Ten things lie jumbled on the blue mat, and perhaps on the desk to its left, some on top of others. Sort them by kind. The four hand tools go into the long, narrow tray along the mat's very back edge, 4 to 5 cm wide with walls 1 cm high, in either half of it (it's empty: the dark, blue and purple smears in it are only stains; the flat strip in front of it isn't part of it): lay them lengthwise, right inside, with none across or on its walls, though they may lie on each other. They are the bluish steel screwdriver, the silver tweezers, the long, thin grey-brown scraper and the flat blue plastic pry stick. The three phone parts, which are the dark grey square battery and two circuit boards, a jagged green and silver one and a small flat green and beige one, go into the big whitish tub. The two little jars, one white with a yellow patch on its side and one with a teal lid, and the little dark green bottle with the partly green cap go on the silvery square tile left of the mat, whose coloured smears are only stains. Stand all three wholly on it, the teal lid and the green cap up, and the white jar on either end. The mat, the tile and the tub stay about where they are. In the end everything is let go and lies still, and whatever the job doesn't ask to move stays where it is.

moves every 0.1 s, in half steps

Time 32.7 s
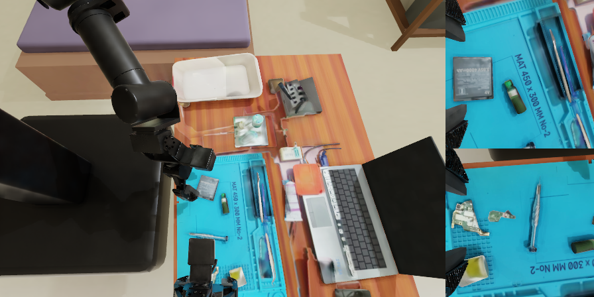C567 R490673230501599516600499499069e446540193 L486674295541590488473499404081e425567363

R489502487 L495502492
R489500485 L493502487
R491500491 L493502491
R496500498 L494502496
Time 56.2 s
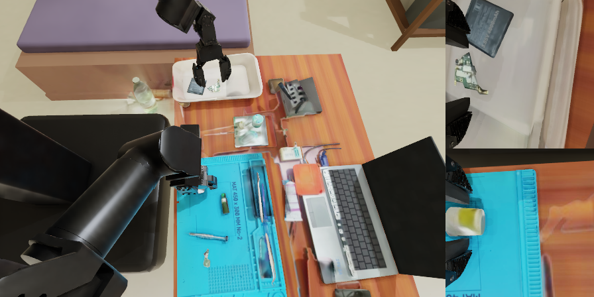C567 R479681294500600507600500504048e446562238 L491681393510595471595500532067e429556394

hold
R500480498 L500480500
R500462498 L500460502
R517450493506496500500 L495450482496502500500
R533448488512492501500 L489452457492504499500
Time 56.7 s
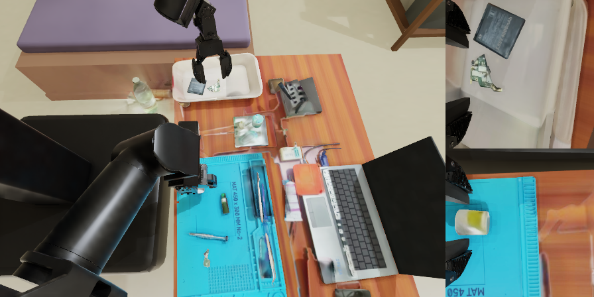C567 R480674292498600509600501506048e448560233 L491673390510595469595500531067e422555398

R554468472514490501491 L488470437490506499500
R564484471518490501491 L487486433490508501500
R571494461516490501489 L487494429490508501496
R572498453516490501493 L487496425490506499500e482516477
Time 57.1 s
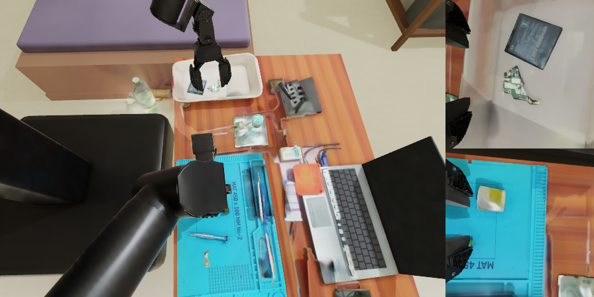C567 R491671287495598522599501514039e452556223 L490670377509592463597501526066e417556398

R565500459514492499495 L485500425490506499495e482518473
R561500458510494499500 L487502427490506499500
R536500476 L491500429490506499500
R519500487 L489500427490508499500
